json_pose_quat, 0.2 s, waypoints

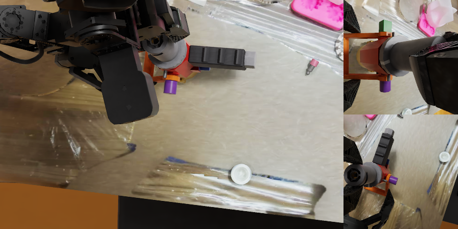R 310 4 159, 1 1 -100, -24 97 1, 38. L 309 34 29, -7 -69 -72, -100 10 0, 78. Camera 146 -210 901, 8 25 -96, 2 -97 -25
{"right": {"position": [0.310, 0.004, 0.159], "rotation": [0.006, -0.121, 0.993, 0.004], "gripper": 0.038}, "left": {"position": [0.309, 0.034, 0.029], "rotation": [0.278, 0.623, -0.686, 0.253], "gripper": 0.078}}

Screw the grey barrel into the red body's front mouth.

{"right": {"position": [0.309, 0.004, 0.158], "rotation": [0.007, 0.001, 1.000, 0.004], "gripper": 0.000}, "left": {"rotation": [0.278, 0.623, -0.686, 0.252], "gripper": 0.037}}
